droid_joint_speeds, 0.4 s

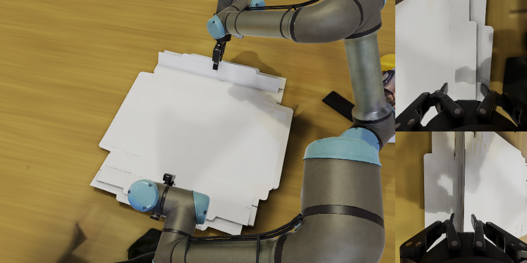R joints -111 -125 -85 -73 111 -30, 575 -495 71, -6 42 -91, -13 90 42, 48. L joints -79 -102 -125 -44 70 5, 487 107 50, 5 -34 -94, -13 93 -34, 87. Camera 236 407 1070, 23 -48 -85, -90 -43 0

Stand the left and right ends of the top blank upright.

[0.00, 0.00, 0.00, 0.00, 0.00, 0.00, 0.45, -0.05, -0.02, 0.01, 0.03, 0.00, -0.05, 0.00]
